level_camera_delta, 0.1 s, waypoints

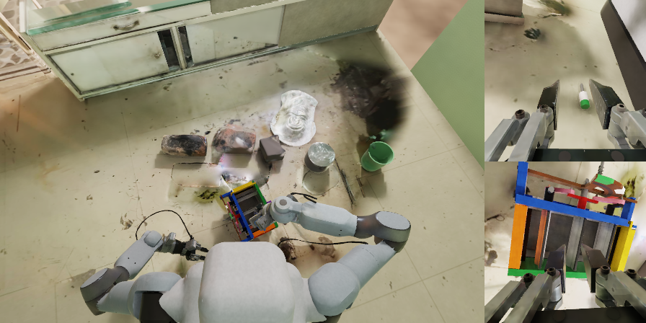R 87 1241 278, -26 95 16, -61 -29 74, 19. L -142 1425 114, 88 45 -17, 1 -37 -93, 33. Camera 1509, 2 91 41, 100 -2 0

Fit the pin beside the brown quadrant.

R500500500500500500501 L497514478514515509501
